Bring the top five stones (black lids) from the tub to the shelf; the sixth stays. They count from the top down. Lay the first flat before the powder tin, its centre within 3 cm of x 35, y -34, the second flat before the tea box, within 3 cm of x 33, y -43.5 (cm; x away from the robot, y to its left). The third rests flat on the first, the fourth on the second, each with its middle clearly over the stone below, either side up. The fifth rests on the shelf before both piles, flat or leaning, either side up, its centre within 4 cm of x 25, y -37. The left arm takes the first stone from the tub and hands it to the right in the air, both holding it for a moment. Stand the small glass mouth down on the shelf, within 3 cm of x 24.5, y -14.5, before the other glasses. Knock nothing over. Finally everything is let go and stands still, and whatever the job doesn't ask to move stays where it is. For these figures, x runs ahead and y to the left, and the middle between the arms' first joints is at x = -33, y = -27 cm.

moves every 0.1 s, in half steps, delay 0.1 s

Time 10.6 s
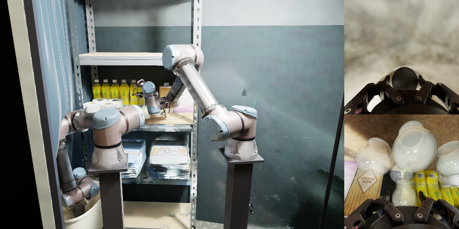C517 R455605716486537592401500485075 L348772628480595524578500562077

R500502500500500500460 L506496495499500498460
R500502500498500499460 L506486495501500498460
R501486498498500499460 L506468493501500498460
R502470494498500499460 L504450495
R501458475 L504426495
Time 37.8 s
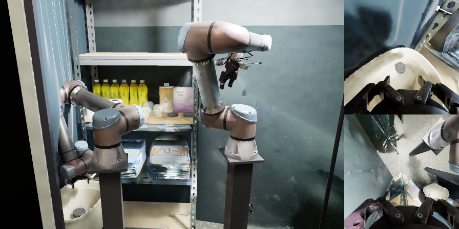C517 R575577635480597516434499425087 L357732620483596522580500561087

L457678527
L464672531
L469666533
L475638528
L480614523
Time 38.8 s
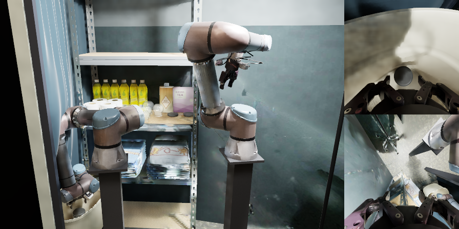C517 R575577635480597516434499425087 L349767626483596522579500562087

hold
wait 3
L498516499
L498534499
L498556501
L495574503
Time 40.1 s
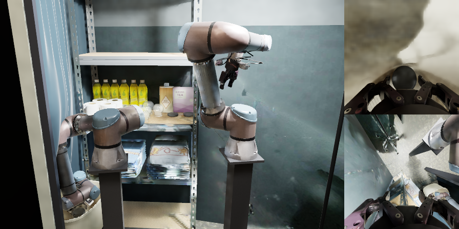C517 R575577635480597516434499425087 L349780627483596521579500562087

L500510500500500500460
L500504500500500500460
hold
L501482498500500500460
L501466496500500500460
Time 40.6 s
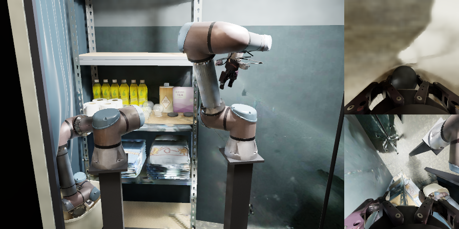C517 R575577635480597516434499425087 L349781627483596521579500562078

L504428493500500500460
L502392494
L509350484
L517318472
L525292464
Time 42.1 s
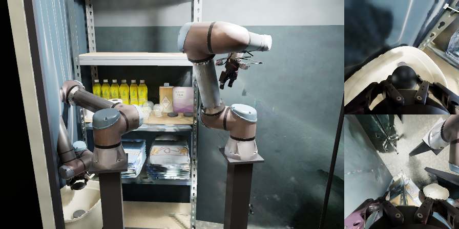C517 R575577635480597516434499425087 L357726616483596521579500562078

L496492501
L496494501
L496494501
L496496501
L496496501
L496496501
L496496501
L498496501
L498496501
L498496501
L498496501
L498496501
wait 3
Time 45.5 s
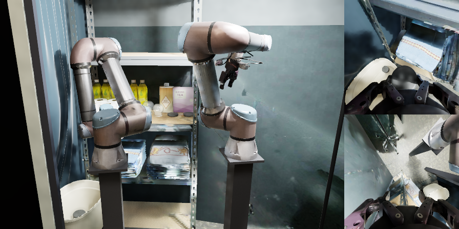C517 R575577635480597516434499425087 L408667631488594533594500535078

L696374542513518504490
L703382542515516505490
L708390543517514505490
L712396545517512505490
L714398545520512504490
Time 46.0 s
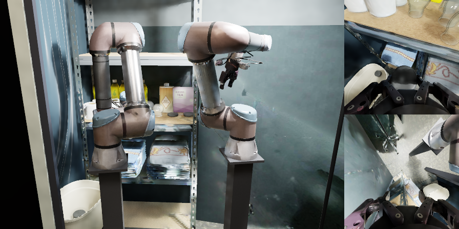C517 R575577635480597516434499425087 L437649637488591541596500527078

L714400545520512504490
L711404555520512504490
L708408564518510503490
L697418588514510502490
L685426607512508502490
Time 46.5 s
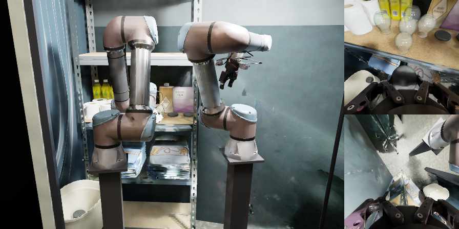C517 R575577635480597516434499425087 L468636646489586550598500521078

L662442634506506502490
L640458653
L617474668496504499490
L596486681494502498490
L579494684492496498490
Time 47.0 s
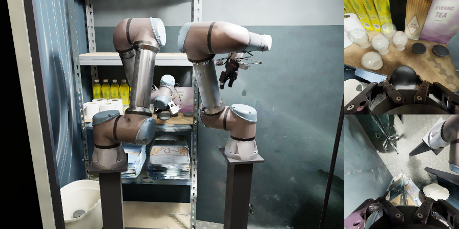C517 R575577635480597516434499425087 L490628668490585552598500519078

L568500685490490499490
L553504664489474497490
L542504646489460497490
L530506615489448497490
L523506592489438497490
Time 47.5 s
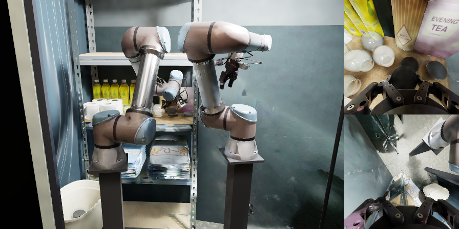C517 R575577635480597516434499425087 L498628693486588546595499530078

L516508572489438497490
L511510560489438495490
L505520545487452494490
L499532537486464492490
L497528524488478492490
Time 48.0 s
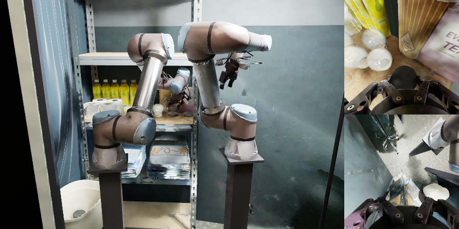C517 R575577635480597516434499425087 L500629702477591534582500557078

L495524515491488495490
L497516510495494496490
L498510506
L499506504
L499504502
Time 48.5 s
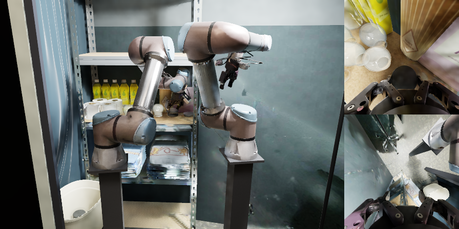C517 R575577635480597516434499425087 L500632704477593530579500561078

L499504502
hold
hold
hold
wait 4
L501500498500500500514
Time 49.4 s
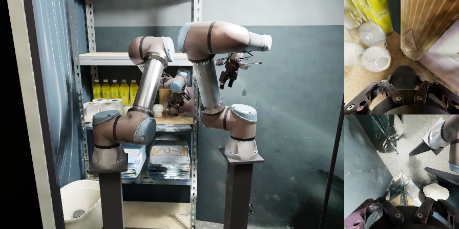C517 R575577635480597516434499425087 L500633704478593530579500561078

L501502498500500500510
L501504498500500500510
L501504498500500500510
L504492495505502504509
L508478488508504507500
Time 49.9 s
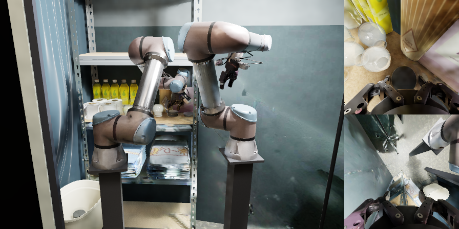C517 R575577635480597516434499425087 L500632705477593530579500561087

L507474477512518510500
L507472469512530508500
L502476459512548508500
L498482449511560505500
L493486431511566505500
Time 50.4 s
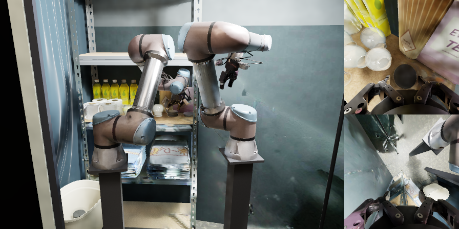C517 R575577635480597516434499425087 L500630701479590538587500549087

L486488414513568506500
L471490381513556504500
L461492351513544504500
L447494321513528504500
L438494302514516502500
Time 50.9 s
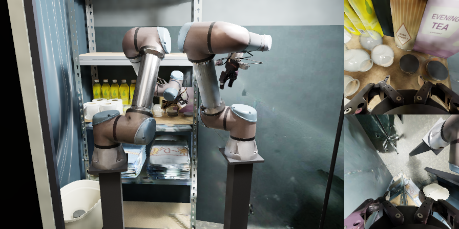C517 R575577635480597516434499425087 L497629684489587548598500522087

L419504296510506501500
L402512297508502500500
L373528316502498501500
L351540334498496499500
L329556366494494498500
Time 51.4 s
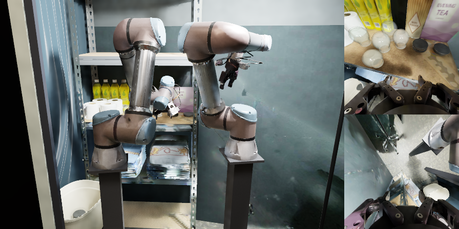C517 R575577635480597516434499425087 L482631655490585552598500519087

L316568391490492497500
L306578415487490496500
L300584430485490495500
L297588439482490497500
L296592443481490494500
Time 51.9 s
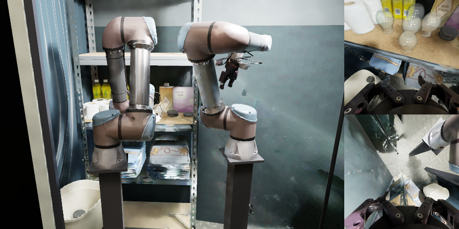C517 R575577635480597516434499425087 L453642642489588546597500524087

L297596446483488495500
L299600446483488495500
L303608447485486495500
L307616448485486495500
L313626448487484494500
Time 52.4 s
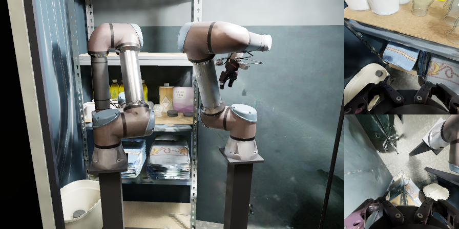C517 R575577635480597516434499425087 L422657634488592537595500530087

L319636448487482494500
L327646450491480495500
L334654448491478495500
L340662448493478496500
L346668450494478498500
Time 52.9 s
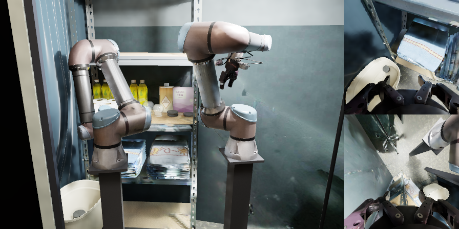C517 R575577635480597516434499425087 L396679627487595530592500540087

L350672449494476498500
L352674450494476498500
L357678453495476496500
L361680456497478497500
L374682469497480497500
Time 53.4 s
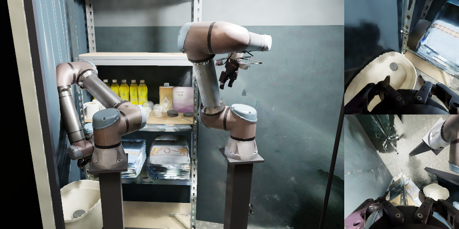C517 R575577635480597516434499425087 L373705620485596525586500551087

L385684478497484497500
L404684492498488499500
L420684503498490499500
L437682515498494499500
L451678523
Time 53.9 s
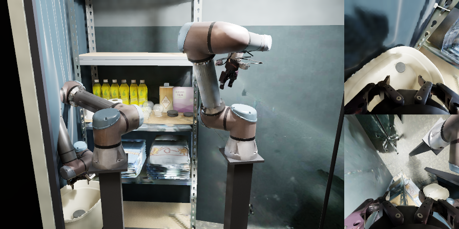C517 R575577635480597516434499425087 L357732618484596523582500557087

L462676528
L467674532
L473668536
L476662537
L480636532
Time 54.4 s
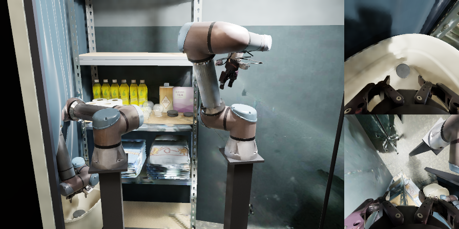C517 R575577635480597516434499425087 L351758623484596523582500558087

L486612525
L491574516
L497546510
L498524506
L501512502
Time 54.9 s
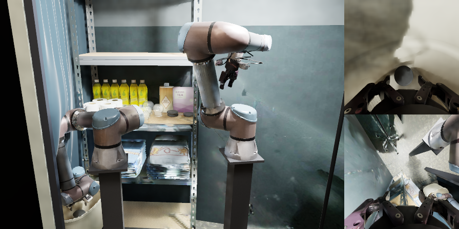C517 R575577635480597516434499425087 L349771626484596523582500558087

L502506501
L502504501
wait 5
L504518501
L503534503
L501556504
L499572504
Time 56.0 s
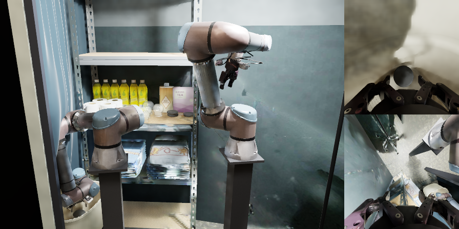C517 R575577635480597516434499425087 L349775626484596522582500558087

L499572504
L499568504
L499548504
L499532502
L498518501500498500460
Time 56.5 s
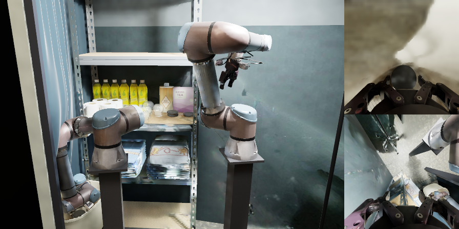C517 R575577635480597516434499425087 L349784627484596522582500558087

L498510501500498500460
L498506501500498500460
L500502500
L501486498500500500460
L503472497500500500460
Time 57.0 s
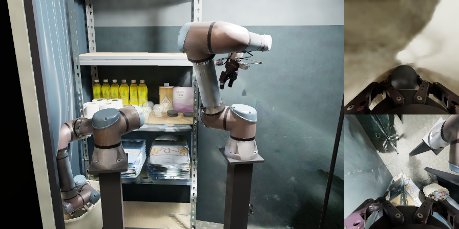C517 R575577635480597516434499425087 L349785627484596522581500558078

L504440495500500500460
L499412496
L503372489
L511344478
L518318468
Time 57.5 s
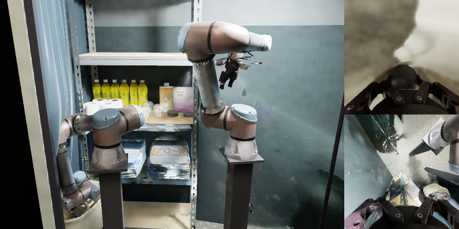C517 R575577635480597516434499425087 L351772625484596522581500558078

L524302461
L527292458
L528290454
L527304458
L525320459
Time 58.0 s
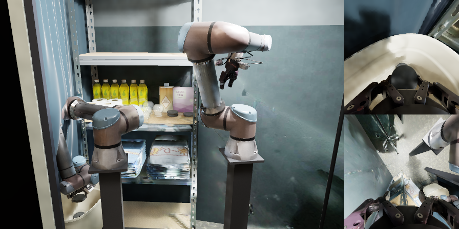C517 R575577635480597516434499425087 L355745619484596522581500558078

L520356468
L514386475
L507424483
L503452490
L499472496
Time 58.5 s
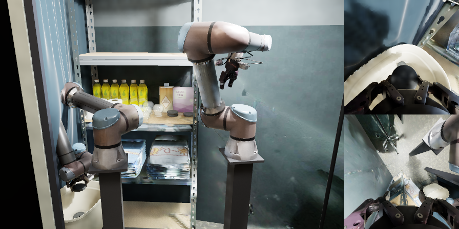C517 R575577635480597516434499425087 L358727615484596522581500558078

L498484499
L496490501
L496496501
hold
L498502501
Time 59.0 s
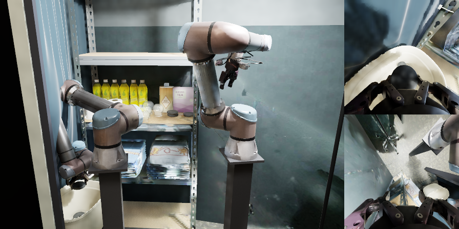C517 R575577635480597516434499425087 L358725615484596522581500558078

L498504501
L498504501
L498504501
L499504502
L502504501
L502504501
hold
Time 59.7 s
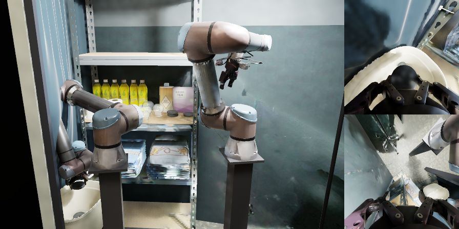C517 R575577635480597516434499425087 L357725615483596523581500558078

hold
L504502499
L504502499
L504502499
L514488502501502498490
L525474506501504498490
L552440514502508501490
L571410521502512501490
L598376529503516503490
L619350536503520503490
L632334540505522504490
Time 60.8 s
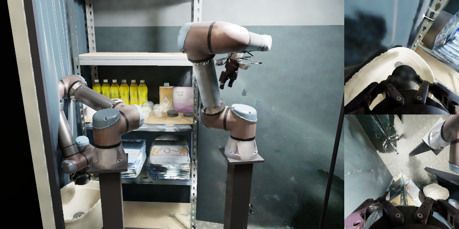C517 R575577635480597516434499425087 L367714618485596524584500554078

L642324542505524504490
L646320542505524504490
L648318542506524502490
L654320542506526502490
L659324541506528502490
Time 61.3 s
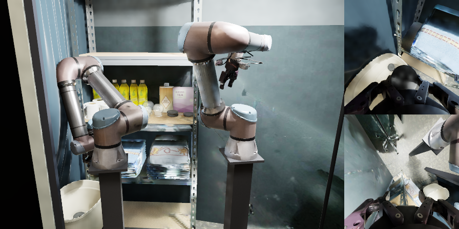C517 R575577635480597516434499425087 L388688625487595529590500543078

L667330542506532502490
L673338541508534502490
L682348540508538502490
L689358540510542503490
L697370540510546503490
